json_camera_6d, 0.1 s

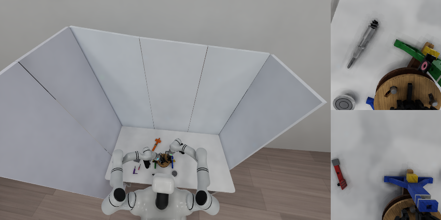R 27 467 1220, -17 63 76, 5 77 -63, 19. L -23 482 1219, 35 48 81, -42 -69 59, 27. Camera 1334, -2 -63 -77
{"right": {"position": [0.027, 0.467, 1.220], "rotation": [0.983, 0.072, 0.166, 0.051, 0.772, -0.634], "gripper": 0.019}, "left": {"position": [-0.023, 0.482, 1.219], "rotation": [-0.841, 0.539, 0.042, -0.415, -0.695, 0.588], "gripper": 0.027}}

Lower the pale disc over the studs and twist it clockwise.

{"right": {"position": [0.027, 0.471, 1.220], "rotation": [0.988, 0.038, 0.153, 0.068, 0.772, -0.632], "gripper": 0.020}, "left": {"position": [-0.023, 0.482, 1.218], "rotation": [-0.842, 0.538, 0.043, -0.415, -0.695, 0.588], "gripper": 0.000}}
